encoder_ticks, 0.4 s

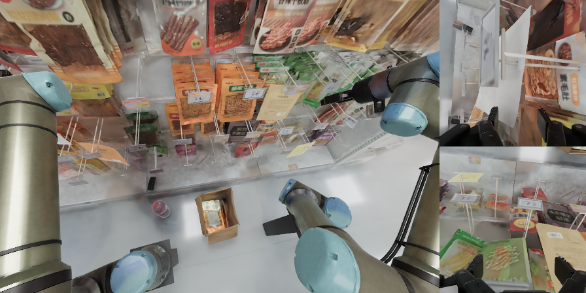R joints 45 -128 111 -96 -70 -42, 374 -420 854, 50 0 -87, -3 100 -2, 87. L joints 98 -96 93 -115 -84 102, 528 612 849, 44 18 -88, 90 -7 43, 52. Camera 24 160 1314, 45 -20 -87, -25 -96 9
2563,592,3309,958,1256,1575,87,3167,957,3103,745,1093,3210,52

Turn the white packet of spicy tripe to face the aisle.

2563,592,3309,958,1256,1575,87,3167,958,3107,739,1094,3210,18
